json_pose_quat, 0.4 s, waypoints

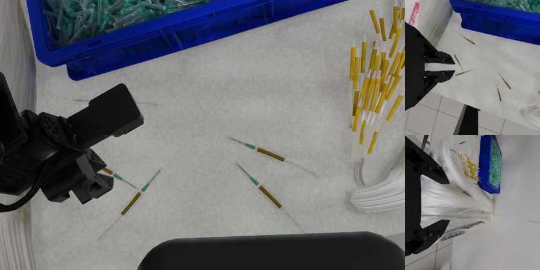R 266 -449 167, 75 30 -59, 38 -92 2, 103. L 213 270 127, 0 0 -100, -85 -53 0, 19. Camera 144 -17 866, 17 18 -97, 4 -98 -17
{"right": {"position": [0.266, -0.449, 0.167], "rotation": [0.080, -0.873, -0.178, -0.447], "gripper": 0.103}, "left": {"position": [0.213, 0.270, 0.127], "rotation": [0.001, 0.874, -0.485, -0.002], "gripper": 0.019}}

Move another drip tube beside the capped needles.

{"done": true}
